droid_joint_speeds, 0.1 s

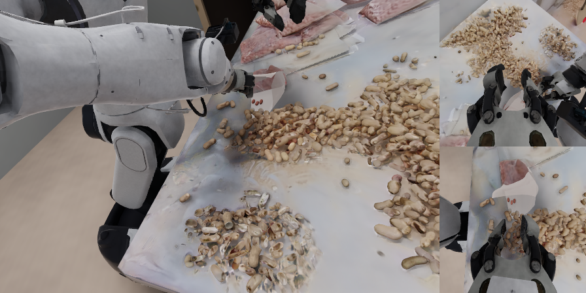R joints 13 -42 -38 -118 -21 -11 13, 303 -14 124, 3 74 -68, 100 -6 -1, 31. L joints 10 -46 -11 -117 14 17 -44, 435 -4 256, 45 -60 -66, -80 -60 0, 33. Camera 507 -574 476, -39 65 -65, 92 24 -31

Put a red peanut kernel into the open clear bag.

[0.30, 0.27, 0.01, -0.21, 0.09, -0.13, 0.19, 0.67, 0.00, 0.00, 0.00, 0.00, 0.00, 0.00, 0.00, 0.72]
